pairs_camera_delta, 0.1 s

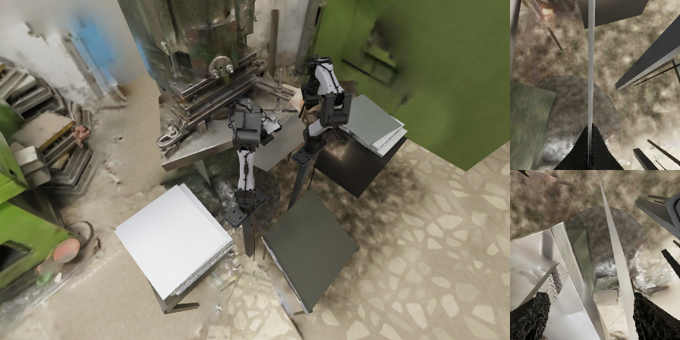R 262 -336 1230, -4 41 91, 16 90 -40, 63. L 78 -161 1293, 47 19 86, 50 75 -44, 1. Camera 1358, 0 -53 -85

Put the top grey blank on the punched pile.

R: position x=+0 y=+8 z=-16 rotation rx=-2.0 ry=+0.5 rz=-0.3 grip=+1 | L: position x=+2 y=-5 z=-3 rotation rx=+1.3 ry=+0.6 rz=-0.4 grip=-1
